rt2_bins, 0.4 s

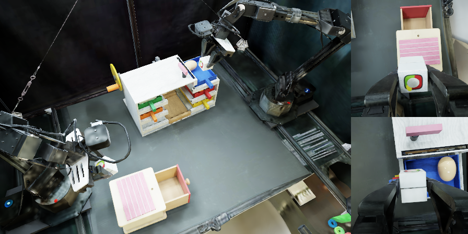R 150 -181 270, 4 47 -88, 100 -5 2, 36. L -113 273 280, -4 -54 -84, -100 7 0, 37. Camera -447 227 889, 54 -25 -80, -43 -90 0

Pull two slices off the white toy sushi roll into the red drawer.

0 142 117 117 118 133 131 147 123 144 122 139 128 127 141
